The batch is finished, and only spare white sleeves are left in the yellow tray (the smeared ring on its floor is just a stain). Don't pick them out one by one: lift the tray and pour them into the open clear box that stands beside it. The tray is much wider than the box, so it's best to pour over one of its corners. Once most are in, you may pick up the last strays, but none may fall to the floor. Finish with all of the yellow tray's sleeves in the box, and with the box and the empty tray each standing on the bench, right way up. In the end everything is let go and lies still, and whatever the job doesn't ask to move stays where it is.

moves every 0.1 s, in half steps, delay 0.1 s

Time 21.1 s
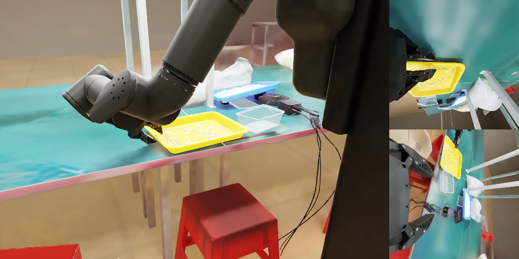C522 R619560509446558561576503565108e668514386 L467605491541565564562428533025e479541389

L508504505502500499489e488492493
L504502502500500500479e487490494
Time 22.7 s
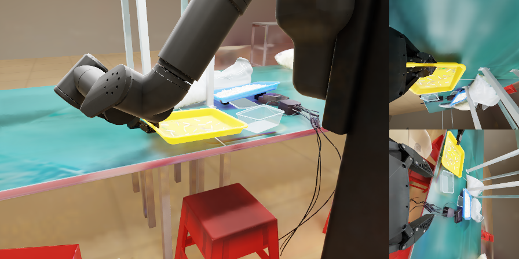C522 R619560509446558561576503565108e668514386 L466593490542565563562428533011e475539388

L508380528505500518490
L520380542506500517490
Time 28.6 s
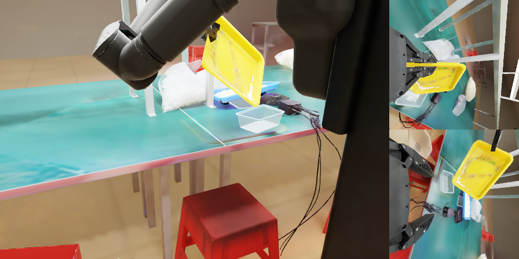C522 R619560509446558561576503565108e668514386 L515524527517544588597509477011e465526410

L539480506519526519490
L540482503520526520490
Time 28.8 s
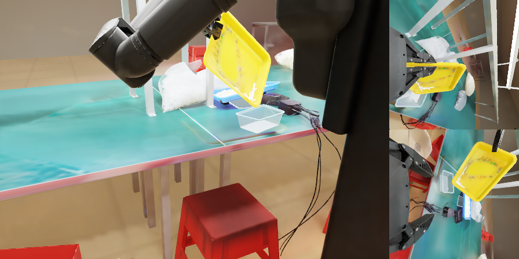C522 R619560509446558561576503565108e668514386 L519522528523539589593517469011e464524409

L544484502517528520490
L548484498517530520490
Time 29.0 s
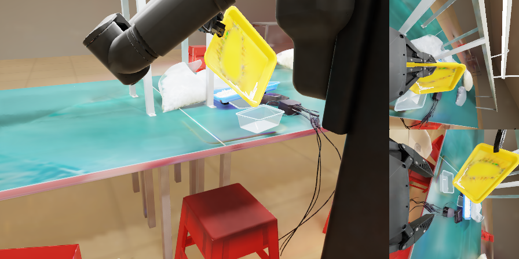C522 R619560509446558561576503565108e668514386 L523520528530535589588526461011e462522408

L546482494520530520490
L540490484522530519490
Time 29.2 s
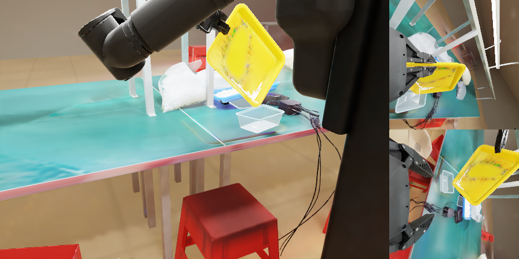C522 R619560509446558561576503565108e668514386 L530517528539530587579537451011e459519406

L533496477524530515490
L522504472525530513490
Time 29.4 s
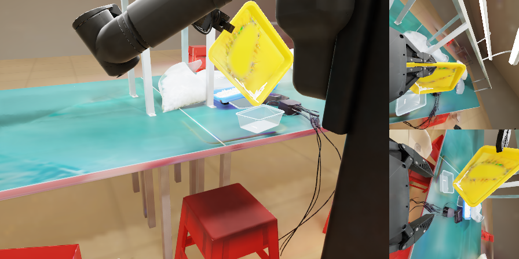C522 R619560509446558561576503565108e668514386 L533515526546525585573545448011e457517404

L512516471523530509490
L500522474520526506490e502506458
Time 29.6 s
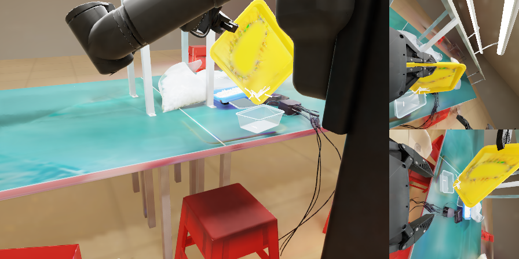C522 R619560509446558561576503565108e668514386 L536514522556519581564553444011e456516399

L495522477518522505490e507512470
L492516491508510502490
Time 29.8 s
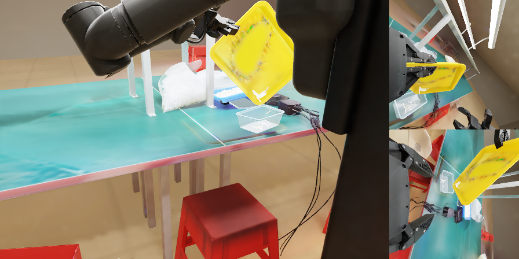C522 R619560509446558561576503565108e668514386 L537515519563514576556559442011e456516395

L489508502
L497502502
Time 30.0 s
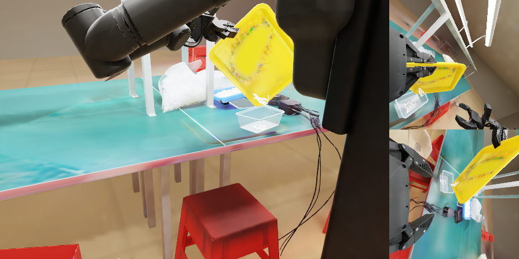C522 R619560509446558561576503565108e668514386 L536517518565513575555560442011e456516394

hold
hold
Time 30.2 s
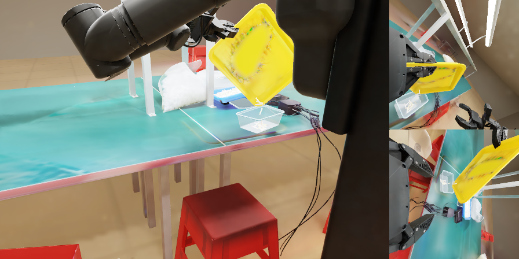C522 R619560509446558561576503565108e668514386 L536517518565513575555560442011e456516394

hold
hold
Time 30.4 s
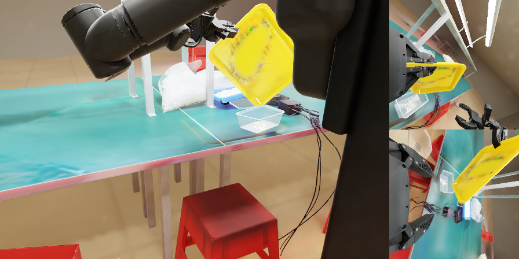C522 R619560509446558561576503565108e668514386 L536517518565513575555560442011e456517394

hold
hold
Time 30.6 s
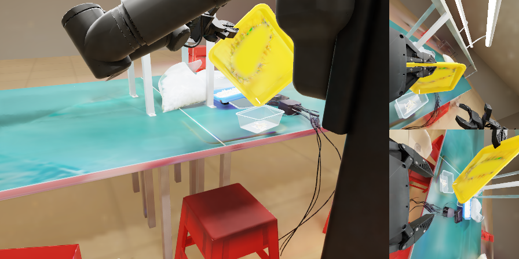C522 R619560509446558561576503565108e668514386 L536517518565512575555560442011e456517394

hold
hold
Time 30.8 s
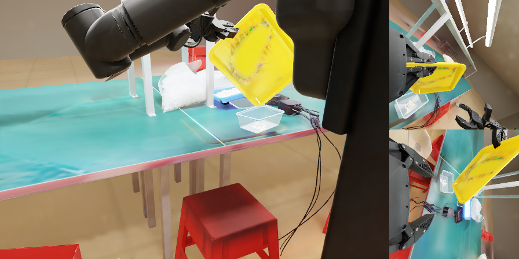C522 R619560509446558561576503565108e668514386 L536517518565512575555560442011e456517393

hold
L501506480508500502490
L505510459516500502490
L510522446516502502490
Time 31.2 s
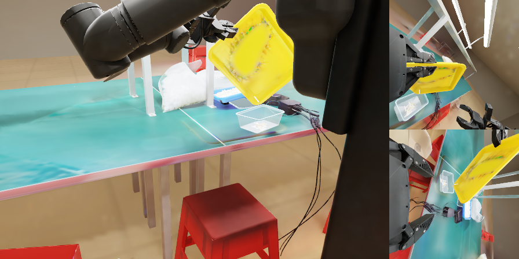C522 R619560509446558561576503565108e668514386 L536517516564509576555564446011e456516391

L510524446516502502490
L509526447516502502490
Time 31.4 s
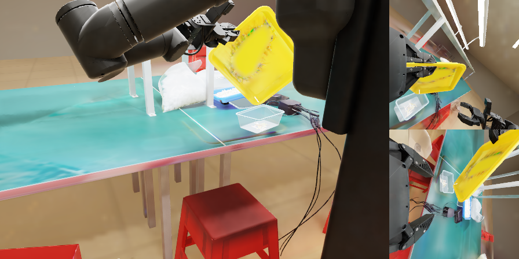C522 R619560509446558561576503565108e668514386 L537519510565503576554569451011e456515385

L510526446516502502490
L510528449516502502490
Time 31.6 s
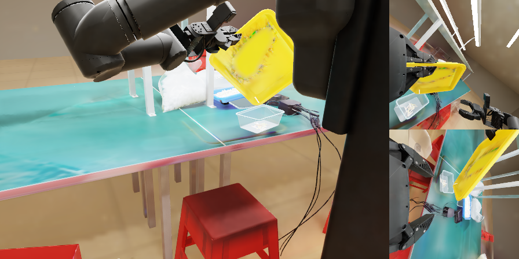C522 R619560509446558561576503565108e668514386 L537520506565500576553572455011e456514383

L506528451516500502490
L503520472507500500490e508506478
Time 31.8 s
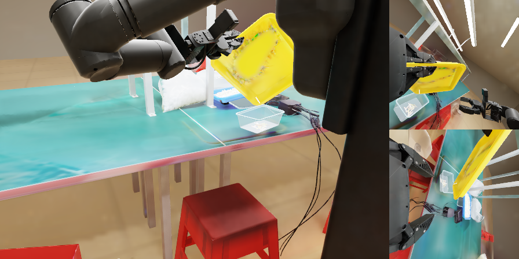C522 R619560509446558561576503565108e668514386 L538522501565495576552575460011e456514380

L501512490e506508491
hold
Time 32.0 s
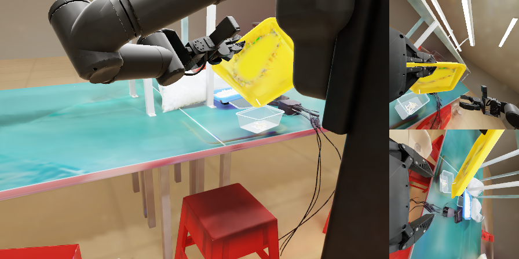C522 R619560509446558561576503565108e668514386 L539524498565494576552576461011e456514378

hold
hold
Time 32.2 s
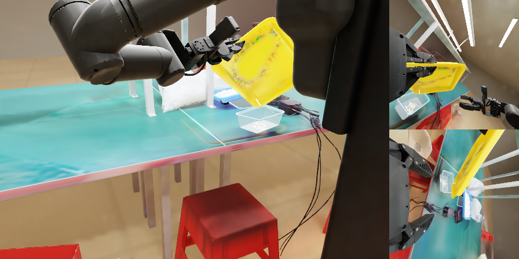C522 R619560509446558561576503565108e668514386 L538524498565494576552576461011e457514378

hold
L497490525490500499490
L494480549479500497490
L490458585469500496490
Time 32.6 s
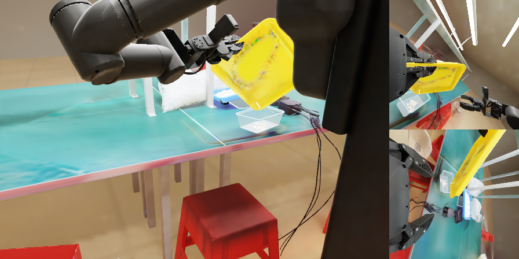C522 R619560509446558561576503565108e668514386 L537524503565500576553571454011e457515381

L492452605461500494490
L489450597464484492490
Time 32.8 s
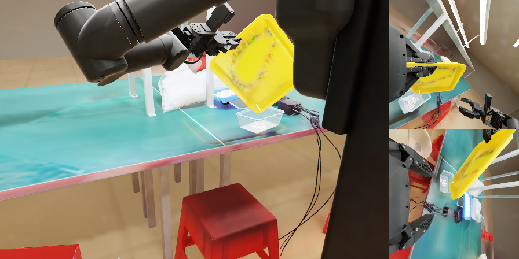C522 R619560509446558561576503565108e668514386 L537523511565509575554564445011e457517386

L488462581464470492490e517524586
L486478564462468489490e526528588
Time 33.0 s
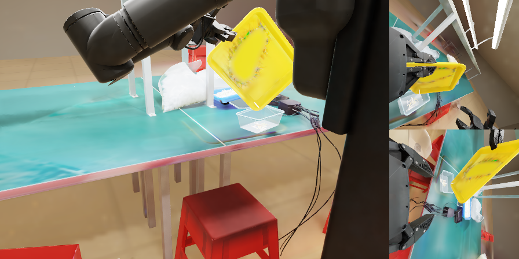C522 R619560509446558561576503565108e668514386 L534520521559519579561553441011e458519395

L478480559465466487490
L458492553466464484490
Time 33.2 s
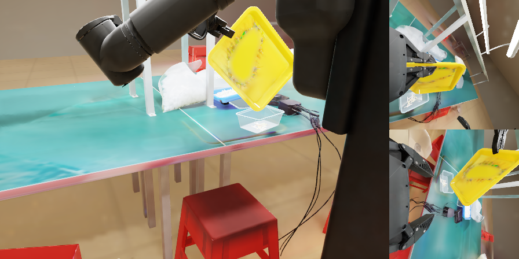C522 R619560509446558561576503565108e668514386 L532520528549529582571541443011e461522404

L450496549466466481490
L436510541467464478490
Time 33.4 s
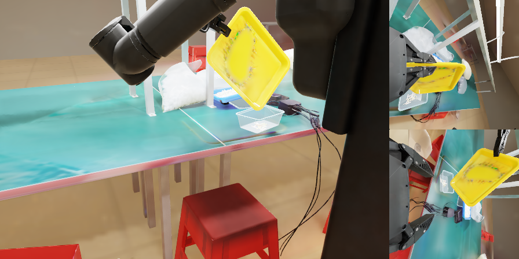C522 R619560509446558561576503565108e668514386 L528521533541538583580528448011e465524414

L432512532468464476490
L425528517467464471490
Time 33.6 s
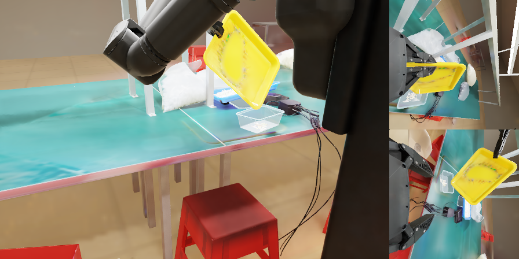C522 R619560509446558561576503565108e668514386 L519524537531548582590512459011e472527423

L423534509471464469490
L424550492470464465490e531520511
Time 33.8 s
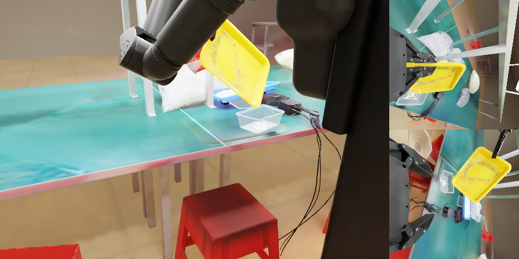C522 R619560509446558561576503565108e668514386 L513526538526552581595502468011e477530426

L428558480471466462490e507512488
L420572468473464462490
